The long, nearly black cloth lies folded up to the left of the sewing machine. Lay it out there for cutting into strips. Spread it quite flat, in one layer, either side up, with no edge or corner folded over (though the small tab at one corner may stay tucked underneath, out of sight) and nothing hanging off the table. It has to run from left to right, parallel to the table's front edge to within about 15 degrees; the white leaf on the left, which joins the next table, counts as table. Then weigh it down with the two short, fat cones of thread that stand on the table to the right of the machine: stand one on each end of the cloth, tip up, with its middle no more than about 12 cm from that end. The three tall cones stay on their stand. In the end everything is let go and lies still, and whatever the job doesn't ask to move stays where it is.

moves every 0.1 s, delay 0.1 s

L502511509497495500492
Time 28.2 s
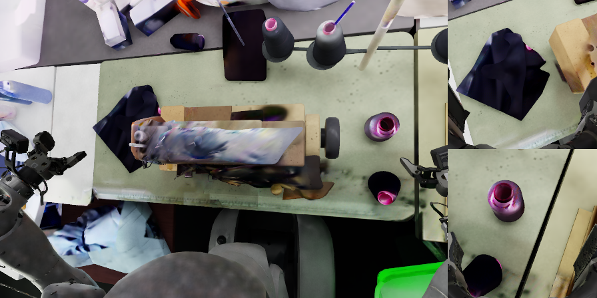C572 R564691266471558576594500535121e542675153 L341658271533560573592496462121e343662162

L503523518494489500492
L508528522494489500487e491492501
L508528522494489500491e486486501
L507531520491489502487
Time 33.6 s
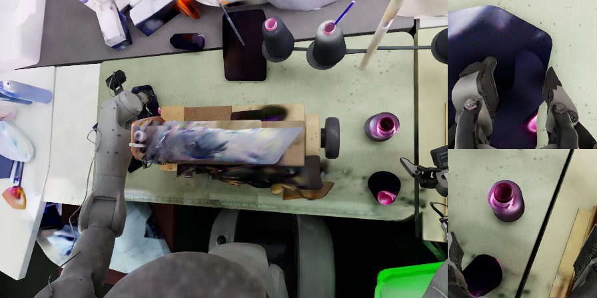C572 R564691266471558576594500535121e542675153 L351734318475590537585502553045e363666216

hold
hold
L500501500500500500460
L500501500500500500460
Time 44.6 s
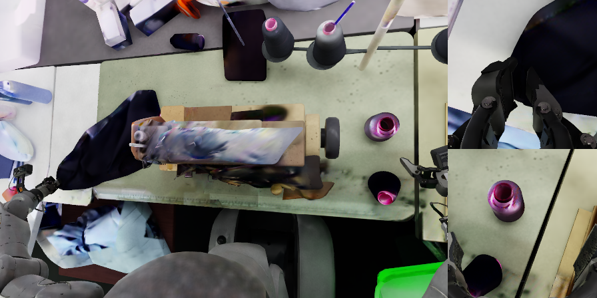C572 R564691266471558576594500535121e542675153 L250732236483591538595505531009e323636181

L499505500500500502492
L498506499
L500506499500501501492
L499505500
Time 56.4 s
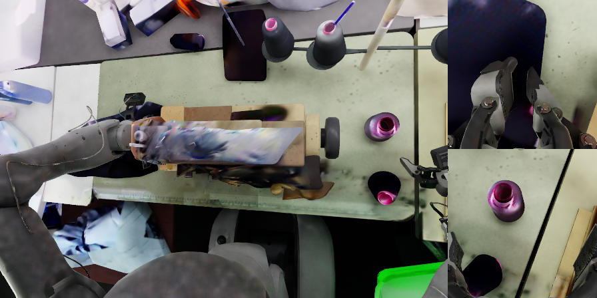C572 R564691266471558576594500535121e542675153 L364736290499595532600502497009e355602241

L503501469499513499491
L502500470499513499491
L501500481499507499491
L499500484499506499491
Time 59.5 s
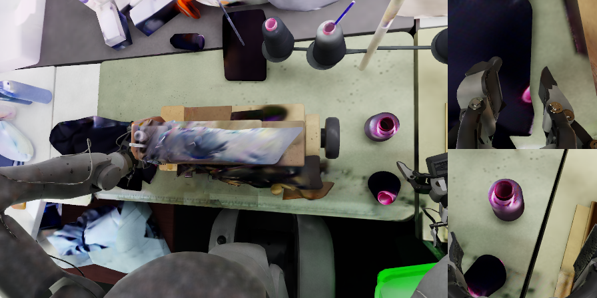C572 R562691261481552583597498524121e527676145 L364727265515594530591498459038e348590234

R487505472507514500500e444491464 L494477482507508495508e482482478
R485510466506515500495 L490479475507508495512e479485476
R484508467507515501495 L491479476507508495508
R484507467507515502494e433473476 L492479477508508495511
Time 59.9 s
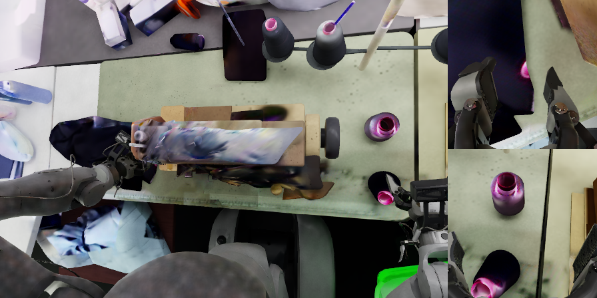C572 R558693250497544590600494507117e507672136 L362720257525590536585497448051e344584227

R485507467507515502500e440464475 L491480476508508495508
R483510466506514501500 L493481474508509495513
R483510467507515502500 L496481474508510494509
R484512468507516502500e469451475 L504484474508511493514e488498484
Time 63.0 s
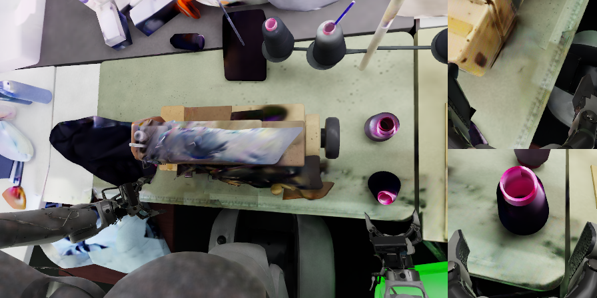C572 R551722226490528595597481516110e513657119 L386708231576556533540501408108e330594215

R499504501 L504501498
R499502501
hold
hold
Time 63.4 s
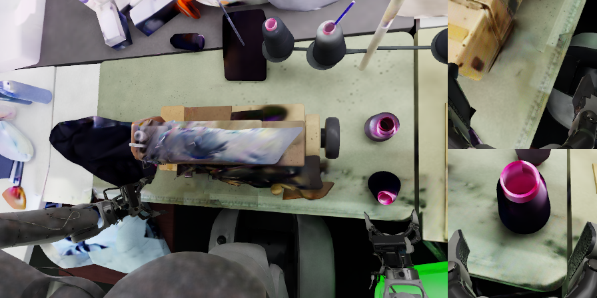C572 R551723226490528595597481516110e514658120 L388708230577554533539500408108e330595215

hold
R498505514500499500500
R497509528
R496509535
R496508533500499500500
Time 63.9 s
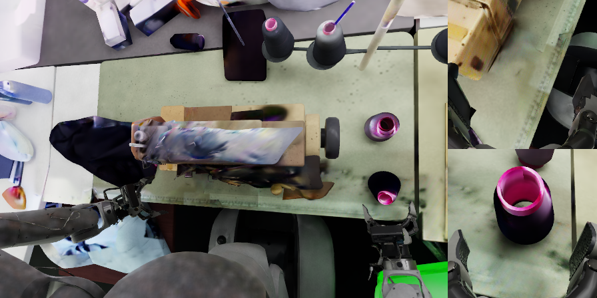C572 R549727236489529595597481517110e515663124 L387708230577554533539500408108e330595215

R497505521
R498502513
R499504510
R499502507500500500460
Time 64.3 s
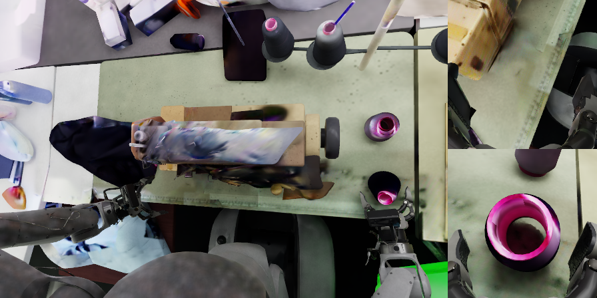C572 R549728241488528595597481517110e516666127 L387708230577554533539500408108e330595215

R500501503500500500460
R500501500500500500460
R498502500500499501470
R498502500500499501471
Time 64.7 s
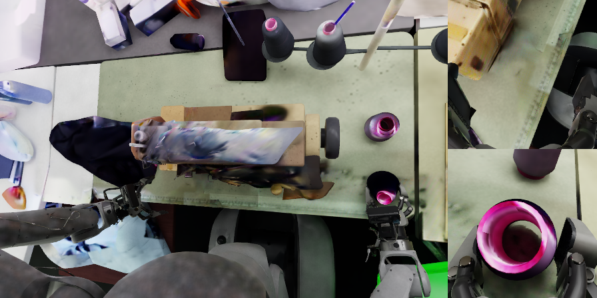C572 R549728242488528595597481517078e516667128 L387708230577554533539500408108e330595215

R498502500499500500471
R499496500
R499490499
R500478499
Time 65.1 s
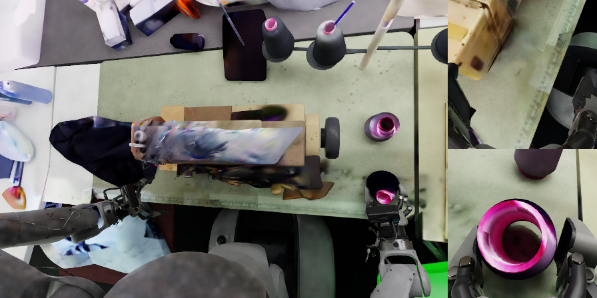C572 R548727242488529595597481518078e516666127 L387708230577554533539500408108e330595215

R501470499
R501479500
R501492499
hold
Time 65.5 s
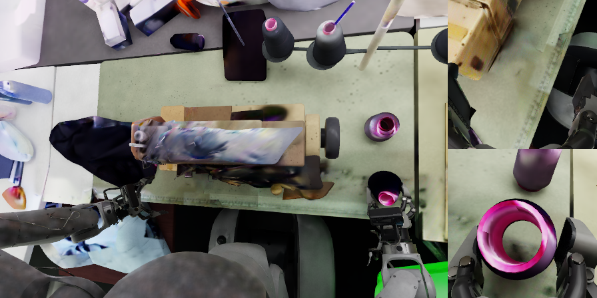C572 R548720242488529595597481518078e514664125 L387708230577554533539500408108e330595215

R501498499
R501498500
R501498500
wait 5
R486499495500495502490
R471499490499490504490
R464500487497487505490
R465500487497487505490
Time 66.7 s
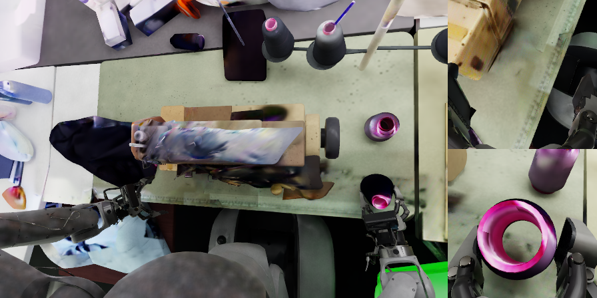C572 R539719239476529593595486528078e516661122 L387708230577554533539500408108e330595215

R465499488498488505490
R464500488498488505490e522484490
R464500488498488504490e525483491
R463501488498487503490
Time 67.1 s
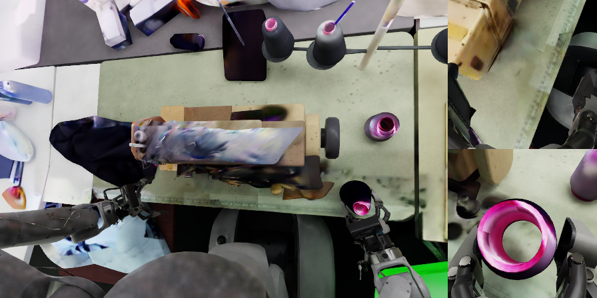C572 R526718234460529587590493544078e521656119 L387708230577554533539500408108e330595215

R462500490498488503490
R462499492498489503490
R463499493498489503490e519492499
R463500494499490502490e522493501
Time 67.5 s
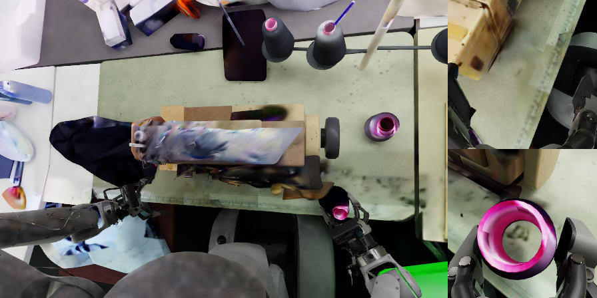C572 R511717230446529579582498557078e526653118 L387708230577554533539500408108e330595215

R462501494499490501490
R461501496498490501490
R462500498499491500490
R462499501500491500490e510504506
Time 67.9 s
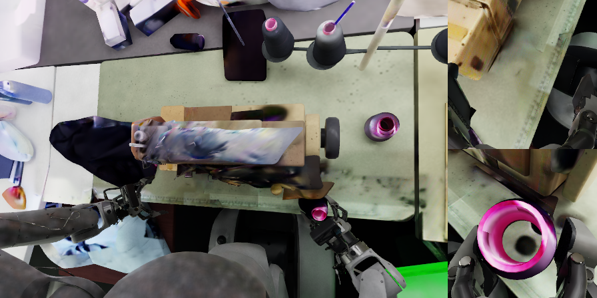C572 R494718228435530570573500568078e531653119 L387708230577554533539500408108e330595215

R462500502501492500490e511506507
R461499501501491499490
R462500501501491499490
R462499502502491499490
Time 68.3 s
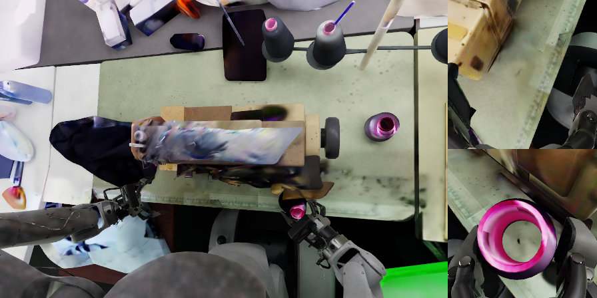C572 R481718228428530563565498576078e532656122 L387708230577554533539500408108e330595215

R462500503502491499490
R462499503503492499490
R462499504504492499490e504515514
R462500504504491499490e504516516
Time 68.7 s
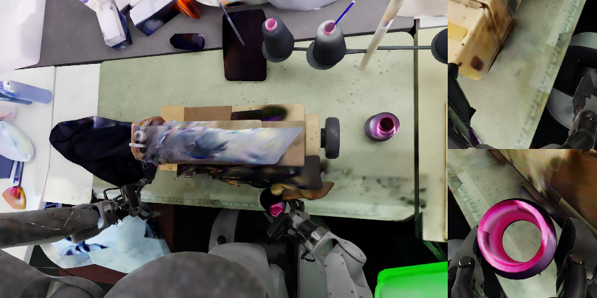C572 R465718229421529554555494583078e532662127 L387708230577554533539500408108e330595215

R463501503504490498490
R463500504504491499490
R462500504504491499490
R462501504505491498490
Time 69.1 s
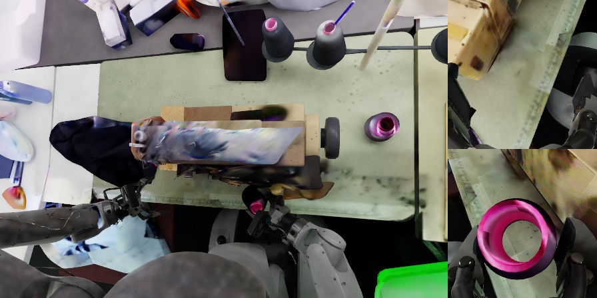C572 R450719229415528545543487589078e531668133 L387708230577554533539500408108e330595215

R464501505505492498490
R468501504504493499490
R476501503503494500490e499512517
R484507502502496500490e502509515
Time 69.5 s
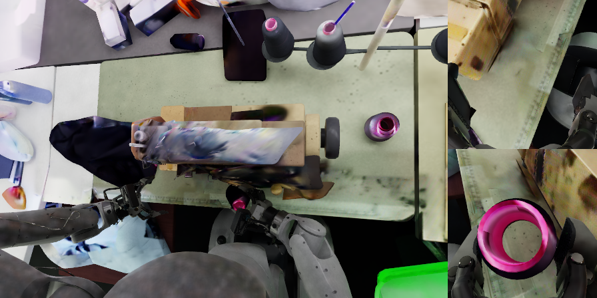C572 R439719230412527539535483592078e529673139 L387708230577554533539500408108e330595215

R490512502501497499490
R492513501
R493509501501499499490
R493507501502499499490
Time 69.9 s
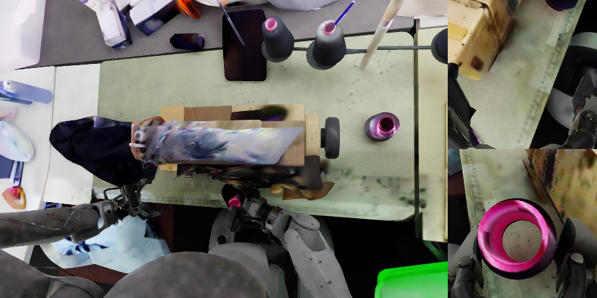C572 R436723230411528537533481593078e528675142 L387708230577554533539500408108e330595215

R495504501
R497504501
R498505501
R499506500
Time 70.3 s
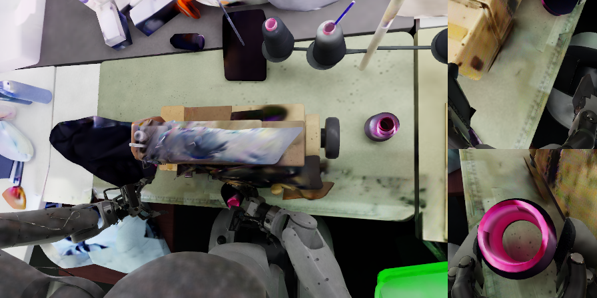C572 R435725230411528537532480593078e528676144 L387708230577554533539500408108e330595215

R499506500
R499505500
R499503500
hold
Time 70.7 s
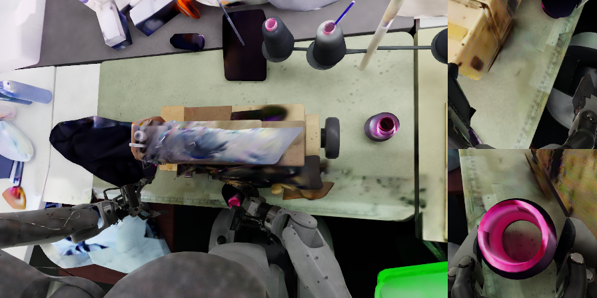C572 R436727230411528537532480593078e528677144 L387708230577554533539500408108e330595215

hold
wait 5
L499500499e498498496
L496500497500499502500e492497484
L495502496501498504500e484497469
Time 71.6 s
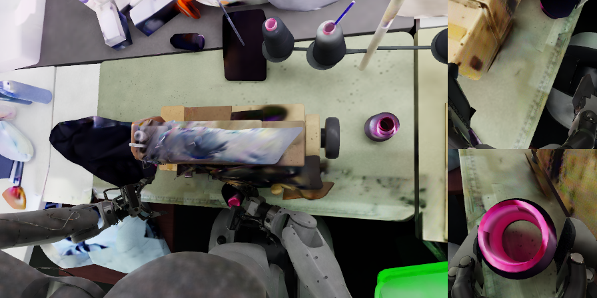C572 R435727230411528537532480593078e528677144 L387709230576556533539501408108e328595211

L501502494502498503500e479502456
L511504495503499502500e479511450
L524505497504501501500e481521450
L534504501506503499500e486530456
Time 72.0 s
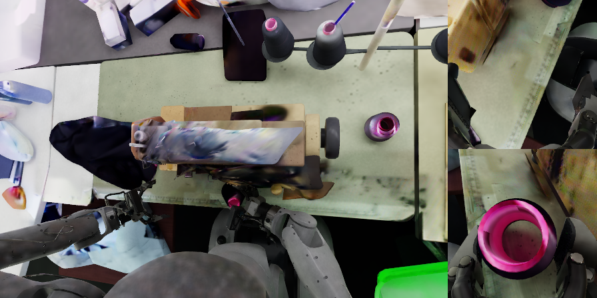C572 R435727230411528537532480593078e528677144 L390712226573559534538505408108e322599195

L539501505507504498500e491533465
L535500506506504498500e495530476
L526498506504503498500e498520487
L512498504e500508496
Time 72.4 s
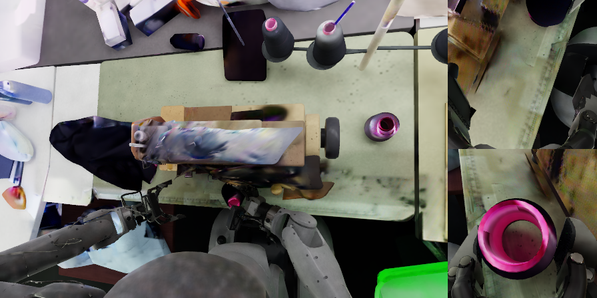C572 R435727230411528537532480593078e528677144 L402713228576556534533512406108e319609184

L504498501
hold
hold
hold
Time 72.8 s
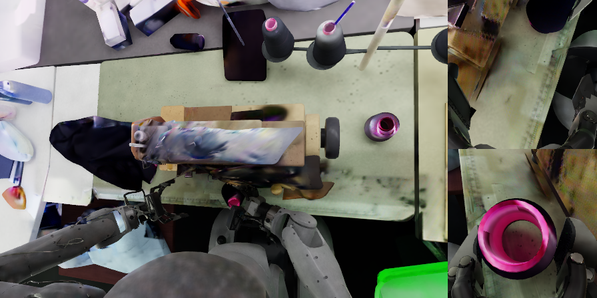C572 R435727230411528537532480593078e528677145 L403712228576555534533512406108e319611183

hold
R500501500
R500503500
R500502500500500500532
R500502500499500500532
R500502500499500500526
R501503500499500500507
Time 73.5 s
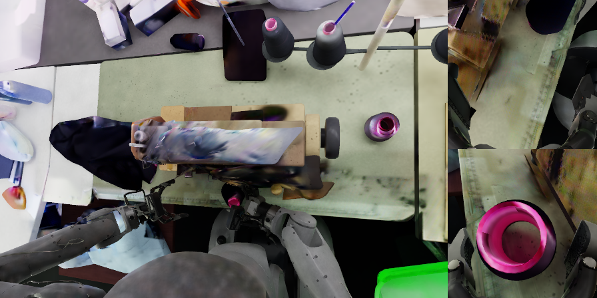C572 R435727231411527537532480593108e528677145 L403712228576555534533512406108e319611183

R501503499
R501503499
R501502499
R507500497
R513497495
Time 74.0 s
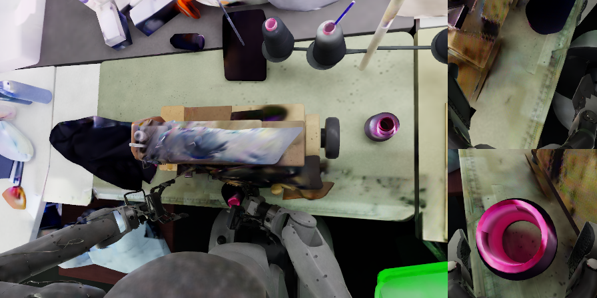C572 R436727230411527537532481593108e530676144 L403712228576555534533512406108e319611183

R522494490
R529492486
R533493485
R533493486499502499500
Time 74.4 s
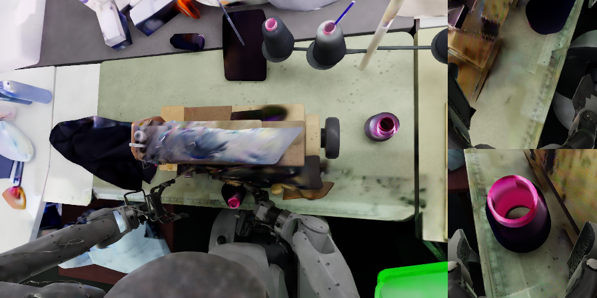C572 R446724227411527537533481593108e535671140 L403712228576555534533512406108e319611183

R534493488496506500500
R534493489495508501500
R535494490494509500500
R535493491494510500500
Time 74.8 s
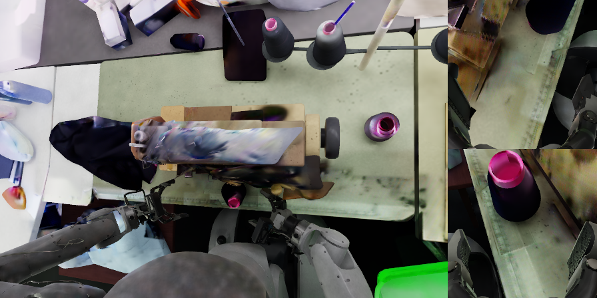C572 R461720223416529545544488589108e541662131 L403712228576555534533512406108e319611183

R535493491494510501500
R535494491494510501500
R536495492494509500500
R536496493495509500500e508475487
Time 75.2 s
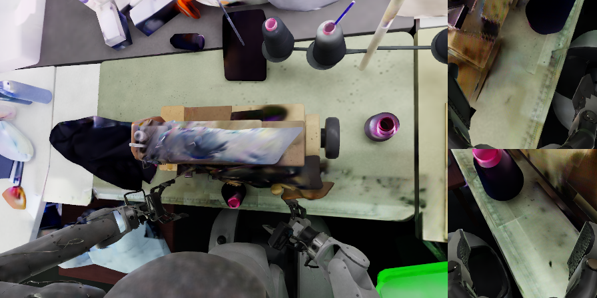C572 R475718221422531554556496583108e543652124 L403712228576555534533512406108e319611183

R536497494496508500500
R535497494496507500500
R536498496496507499500
R536499497497506499500
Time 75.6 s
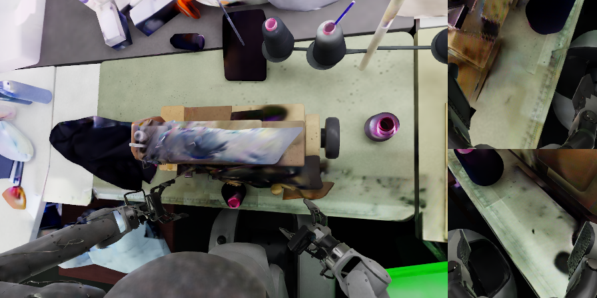C572 R488717220428534560564499577108e545645121 L403712228576555534533512406108e319611183

R536499498498505499500
R536501499498505499500
R536502500498505499500
R537502500499505499500
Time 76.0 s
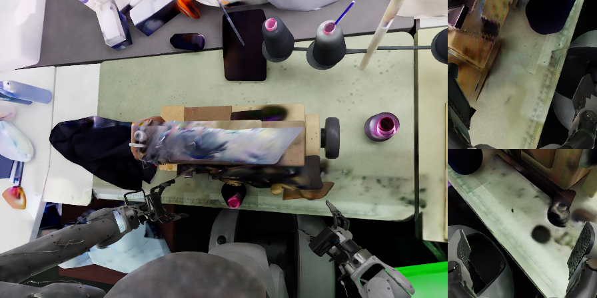C572 R502716221433536564569501572108e546641120 L403712228576555534533512406108e319611183

R537502500499504498500
R537502500499504498500
R537501501499504499500
R537502501498504499500
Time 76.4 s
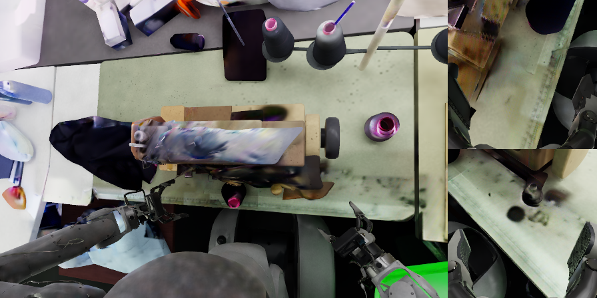C572 R519716221438538568574501567108e549639120 L403712228576555534533512406108e319611183

R536502503499504498500
R535501506499504498500
R534501512499504499500 L507502499501500501500
R533502517499504498500e517501513 L514504498503501502500
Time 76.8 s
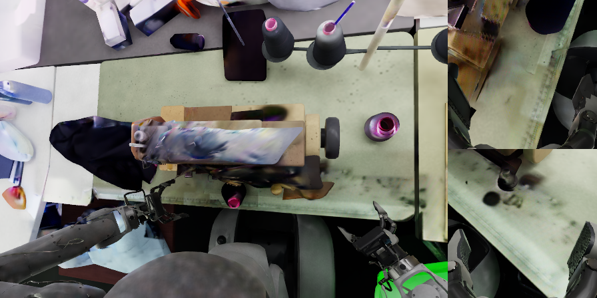C572 R532717225443540572578501562108e553639123 L405713228575556534532514406108e319613182

R529502522499503498500e520502516 L519503498503501501500
R525503525498502498500 L519503498503501501500
R520502530 L519502499504501501500
R517501533499501498500 L519502499504501500500
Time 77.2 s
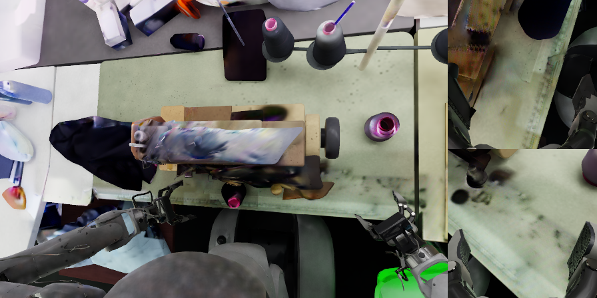C572 R542718235446543572581501559108e559641130 L412715227575557535530519406108e319619179

R513501535e519507524 L519503498503502500500
R511501535499500499500e520506526 L519504498503502501500
R511502534498500498500 L519503499503501501500
R511501535 L519502498503501501500
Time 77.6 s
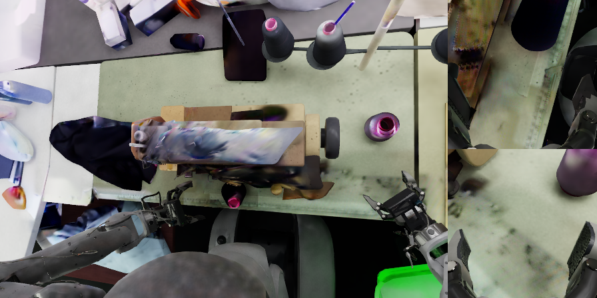C572 R546719247448546572581501558108e564645138 L418717226574557536527523407108e320625177

R511501536499501498500 L519503497503501501500
R511502536 L520503497503501500500
R506500522 L513501498
R506500519500500499500 L511501499501501500500
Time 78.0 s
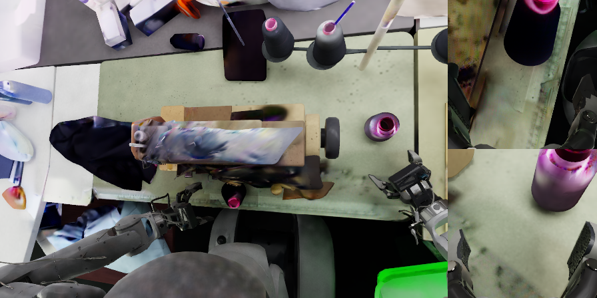C572 R549720259449547572582500558108e568648148 L424718225574556537525527407108e322632174

R507502520498501499500e510500519 L511502499502501501500
R507500522e510499520 L513501499502501500500
R504500513 L508501499
R504501511 L506501500
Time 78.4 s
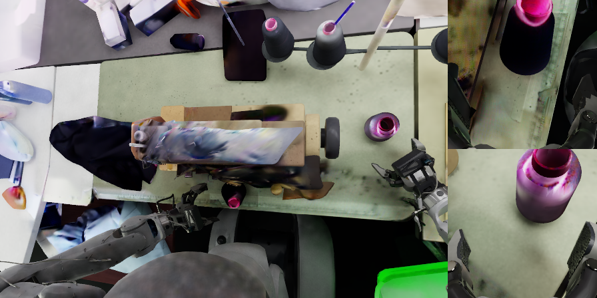C572 R551720266450549572582501557108e570648154 L428719225574557537523529407108e323636173

R504501511 L505502500501500501500
R504500511 L506501500
R503500509499500499500 L506500499
R503501507 L505500499501500499500
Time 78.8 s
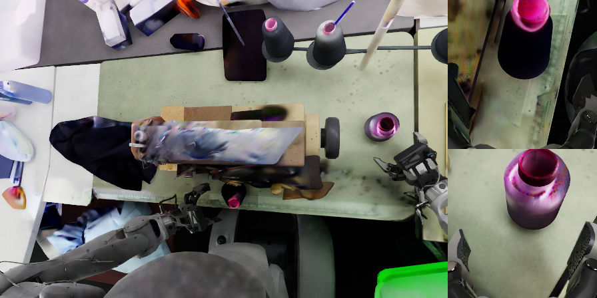C572 R553721270450549571582501557108e571649157 L430719224573557537523530408108e324638172

R502500507 L505500499
R502500506 L504501500501500500500
R502500506 L503501500
R502501505 L503501500
